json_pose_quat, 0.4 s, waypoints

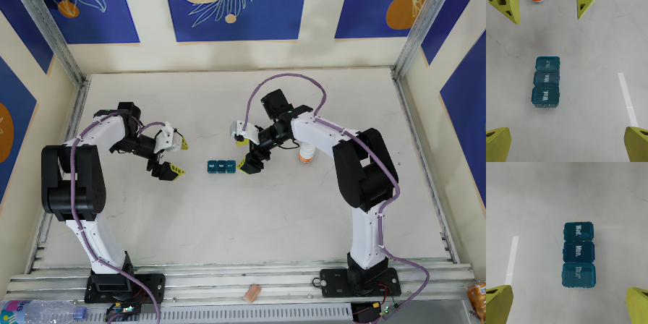R 346 0 96, -6 74 -66, 100 0 -9, 79. L 324 159 115, -4 -81 -58, -100 3 2, 78. Camera -178 -11 956, 50 0 -86, -2 -100 -2
{"right": {"position": [0.346, 0.000, 0.096], "rotation": [0.317, -0.659, -0.631, -0.260], "gripper": 0.079}, "left": {"position": [0.324, 0.159, 0.115], "rotation": [0.337, 0.622, -0.635, 0.311], "gripper": 0.078}}

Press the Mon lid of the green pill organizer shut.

{"right": {"position": [0.351, 0.004, 0.120], "rotation": [0.326, -0.632, -0.641, -0.288]}, "left": {"position": [0.321, 0.157, 0.125], "rotation": [0.340, 0.618, -0.633, 0.318]}}
